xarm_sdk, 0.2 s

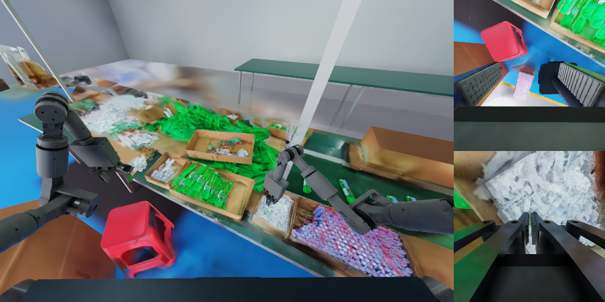R 479 -217 48, 1 0 -100, -81 -58 0, 4. L 431 417 295, 2 -2 -100, -3 -100 2, 81. Base. Camera 56 0 774, 75 0 -66, -1 -100 -1
right.set_servo_cartesian([478.6, -216.7, 48.3, -179.8, -0.2, -54.5])
right.set_gripper_position(39)
left.set_servo_cartesian([431.5, 416.7, 295.0, 179.1, -1.2, -1.5])
left.set_gripper_position(850)
base.move(0.0, 0.0, 0.0)

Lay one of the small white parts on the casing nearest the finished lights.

right.set_servo_cartesian([472.3, -217.0, 57.6, -180.5, -0.1, -54.3])
right.set_gripper_position(0)
left.set_servo_cartesian([431.3, 416.9, 295.0, 179.1, -1.1, -1.4])
